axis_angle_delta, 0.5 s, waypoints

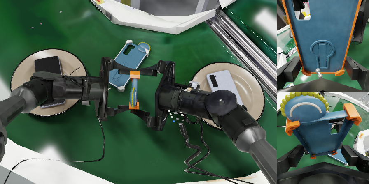R 319 27 189, 29 79 -54, 91 -6 40, 83. L 339 54 147, 27 -91 -31, -90 -12 -43, 79. Camera 11 8 871, 41 3 -91, 14 -99 3

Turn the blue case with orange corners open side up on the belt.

right position: 0.8 0.6 0.4; rotation: -0.47 -0.15 0.87 9.2
left gripper: 6.7
